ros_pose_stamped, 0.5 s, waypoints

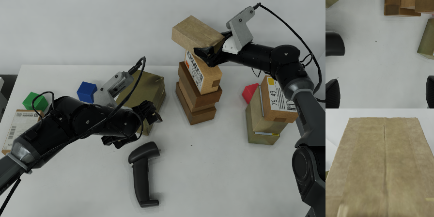R 537 -154 261, 65 65 -39, 71 -71 0, 74. L 298 15 219, 34 -51 -79, 29 -74 60, 78. Camera -19 -9 779, 55 -3 -83, -1 -100 3
right_pose: {position: {x: 0.5374, y: -0.1537, z: 0.2607}, orientation: {x: -0.770, y: -0.317, z: -0.511, w: 0.213}}
right_gripper: {position: 0.0736}
left_pose: {position: {x: 0.2981, y: 0.0152, z: 0.2189}, orientation: {x: 0.925, y: 0.197, z: 0.120, w: 0.301}}
left_gripper: {position: 0.0782}

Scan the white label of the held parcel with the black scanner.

right_pose: {position: {x: 0.5281, y: -0.1242, z: 0.3465}, orientation: {x: -0.800, y: -0.182, z: -0.455, w: 0.347}}
right_gripper: {position: 0.0323}
left_pose: {position: {x: 0.2395, y: 0.0122, z: 0.1180}, orientation: {x: 0.975, y: 0.077, z: 0.196, w: 0.066}}
